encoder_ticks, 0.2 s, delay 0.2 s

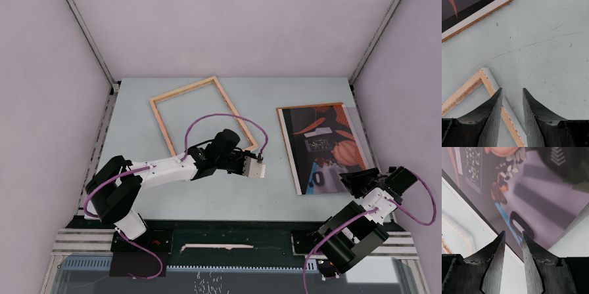R joints -53 60 25 -23 -35 30, 214 -405 80, 72 -1 -69, -66 -30 -69, 18. L joints -53 93 56 -2 19 51, 245 -63 129, 18 -79 -59, -86 16 -48, 22. Camera -167 14 959, 50 3 -87, 1 -100 -2
1442,2730,2331,1792,1646,2392,18,1447,3107,2689,2029,2265,2634,22

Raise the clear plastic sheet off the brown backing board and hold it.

1305,2800,2277,1894,1519,2383,16,1370,3228,2694,2201,2289,2834,21
